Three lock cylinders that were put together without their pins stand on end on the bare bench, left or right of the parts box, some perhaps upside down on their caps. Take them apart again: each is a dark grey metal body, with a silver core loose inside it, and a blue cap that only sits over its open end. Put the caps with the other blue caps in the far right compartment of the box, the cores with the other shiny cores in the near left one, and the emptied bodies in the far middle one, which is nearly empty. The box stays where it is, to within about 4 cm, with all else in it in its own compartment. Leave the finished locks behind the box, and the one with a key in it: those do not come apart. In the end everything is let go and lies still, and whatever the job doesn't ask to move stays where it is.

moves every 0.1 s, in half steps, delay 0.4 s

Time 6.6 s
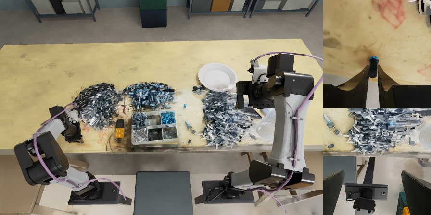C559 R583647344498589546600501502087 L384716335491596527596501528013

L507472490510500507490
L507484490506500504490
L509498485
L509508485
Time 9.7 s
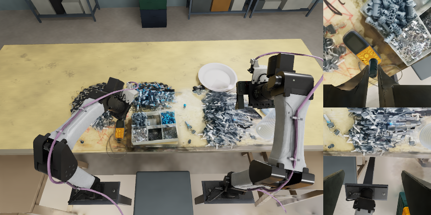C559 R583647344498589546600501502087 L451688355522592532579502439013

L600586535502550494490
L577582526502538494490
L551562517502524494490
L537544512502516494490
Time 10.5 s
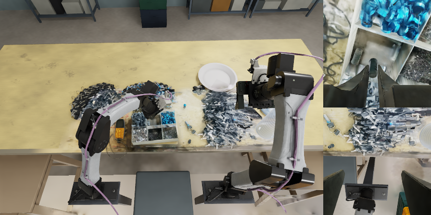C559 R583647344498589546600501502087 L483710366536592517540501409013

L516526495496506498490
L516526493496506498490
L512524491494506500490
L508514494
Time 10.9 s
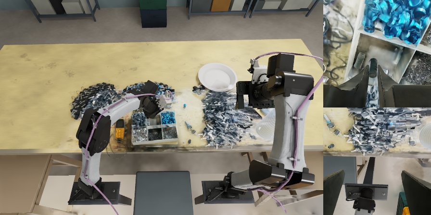C559 R583647344498589546600501502087 L484710367538591518539502408013

L504504498
L502496502
L502494502
L502494504
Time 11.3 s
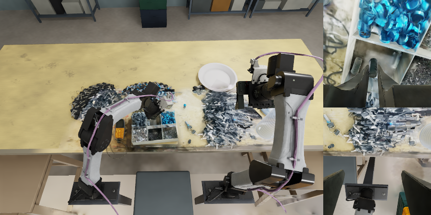C559 R583647344498589546600501502087 L486713366538591516537500407013

L502494504
L502494504
L502494504
L502494504
L502496504
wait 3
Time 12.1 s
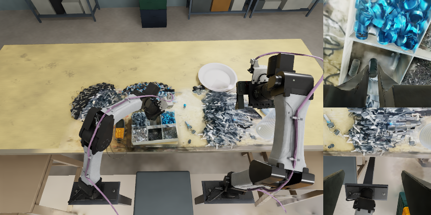C559 R583647344498589546600501502087 L486714366539591515537499407013

hold
L500500500500500500514
L498500500500500500512
L498500500500500500509
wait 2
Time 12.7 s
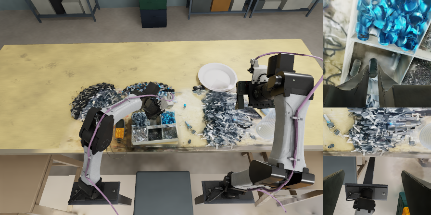C559 R583647344498589546600501502087 L486713366539591515536500407013

hold
L496480498
L494458498
L468418494504496498500
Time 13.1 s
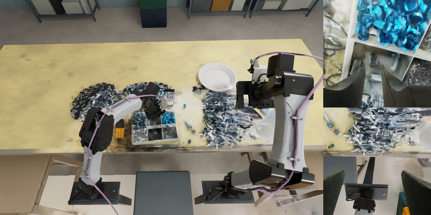C559 R583647344498589546600501502087 L486713366539591515536500407024

L441384491508492494500
L405366479513484489516
L377360478517476485516
L352392462515468487509
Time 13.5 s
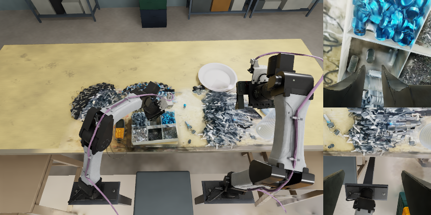C559 R583647344498589546600501502087 L485712364537592512536497407024

L345426452511466489500
L339458444507462490500
L339470444509460489500
L339484442513456489500
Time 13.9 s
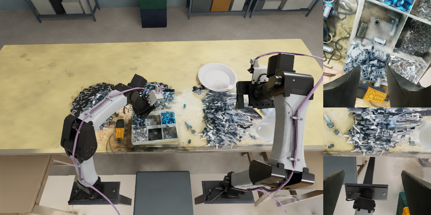C559 R583647344498589546600501502087 L470693362539590520545500411040

L343494442517456489500
L345508444519454489500
L347520444520452491500
L353540444522450493500
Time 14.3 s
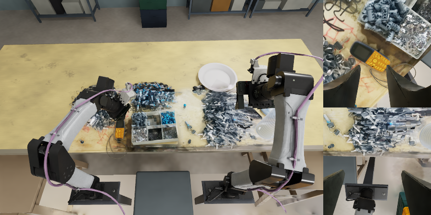C559 R583647344498589546600501502087 L443685354537587533565502424040

L359552445522450495500
L373572447522450497500
L385584450520450499500
L419588454514460499500
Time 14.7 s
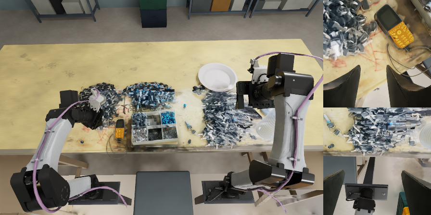C559 R583647344498589546600501502087 L415686346527581553585505448040

L444586461510468497500
L470566472506480496500
L487556475502486494500
L499538482500492492500
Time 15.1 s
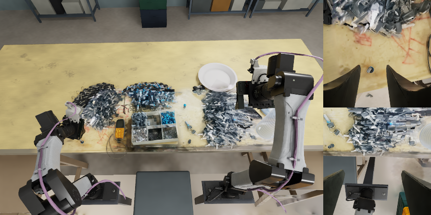C559 R583647344498589546600501502087 L391697340507572569597512477040

L503524484500496494500
L505516488500496494500
L505514488
L503514488
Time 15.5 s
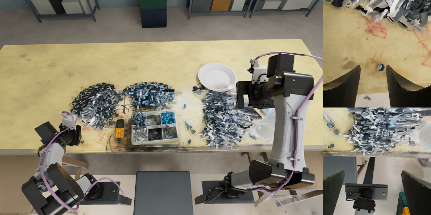C559 R583647344498589546600501502087 L384706337499569572598514488040

L505514488
L503510490
L502504496
hold
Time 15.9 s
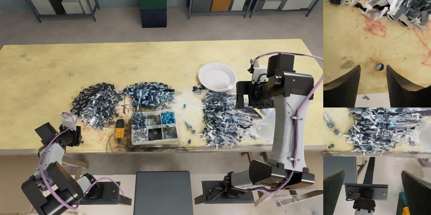C559 R583647344498589546600501502087 L384707336500569572598513488040

hold
hold
hold
hold
